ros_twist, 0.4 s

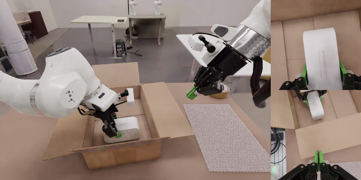R 366 -223 221, 5 50 -87, 99 -11 0, 0. L 366 33 56, 5 -34 -94, -99 -15 0, 61. Camera 4 -42 501, 81 1 -58, 0 -100 -1

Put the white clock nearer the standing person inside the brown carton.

right_twist: {linear: {x: 0.000, y: 0.000, z: 0.000}, angular: {x: 0.00, y: 0.00, z: 0.00}}
right_gripper: {position: 0.000}
left_twist: {linear: {x: 0.000, y: 0.000, z: -0.005}, angular: {x: 0.00, y: 0.01, z: 0.00}}
left_gripper: {position: 0.084}
